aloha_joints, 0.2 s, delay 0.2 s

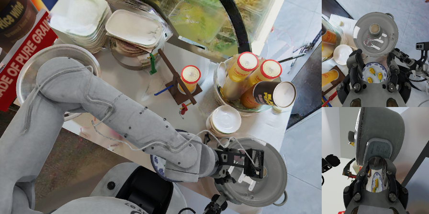R joints -140 -87 80 -115 -23 -18 -34, 242 -250 86, 95 -28 -12, -20 -27 -94, 36. L joints -3 -78 4 -106 6 24 -40, 338 -187 247, 26 -66 -71, -94 -35 -1, 65. Camera 240 13 891, 23 13 -96, 49 -87 0
[-0.057, -1.357, 0.072, -1.855, 0.102, 0.425, -0.696, 0.54, -2.446, -1.510, 1.394, -2.014, -0.401, -0.311, -0.588, 0.30]

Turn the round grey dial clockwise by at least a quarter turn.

[-0.057, -1.357, 0.072, -1.855, 0.102, 0.425, -0.696, 0.55, -2.438, -1.476, 1.379, -2.016, -0.006, -0.509, -0.463, 0.26]
